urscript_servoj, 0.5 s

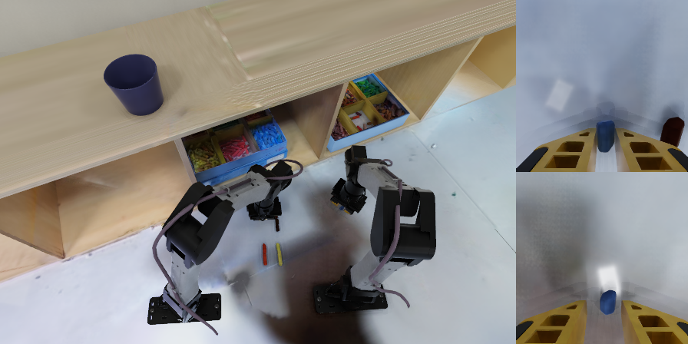R joints -7 96 54 -47 0 36, 275 -263 22, 3 1 -100, -68 -73 -3, 22. L joints -43 112 72 -50 0 -43, 258 -5 15, 2 0 -100, 0 -100 0, 10. Camera -99 31 913, 50 -3 -86, -6 -100 0
servoj([-0.1293, 1.6779, 0.9439, -0.8126, -0.0052, 0.6222]) # right
rq_move(196) # right
servoj([-0.7456, 1.9502, 1.2642, -0.8756, -0.0056, -0.7441]) # left
rq_move(227) # left

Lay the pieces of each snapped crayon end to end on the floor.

servoj([-0.1319, 1.7111, 0.9489, -0.8110, 0.0002, 0.6205]) # right
rq_move(193) # right
servoj([-0.7456, 1.9502, 1.2623, -0.8746, -0.0145, -0.7441]) # left
rq_move(255) # left
